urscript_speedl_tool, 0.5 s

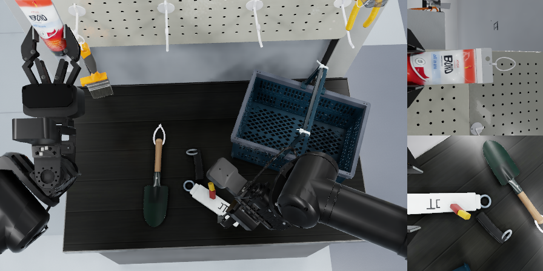R 65 1092 228, -29 94 19, 56 1 83, 62. L -233 626 402, -3 -34 94, 100 0 3, 41. Camera 1186, 0 94 35, 100 0 0

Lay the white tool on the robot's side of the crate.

speedl(in_tool([0.005, 0.003, 0.046, -0.01, 0.00, 0.01]), a=5) # right
rq_move(108) # right
speedl(in_tool([-0.026, -0.018, -0.045, 0.00, -0.16, -0.01]), a=5) # left
rq_move(255) # left
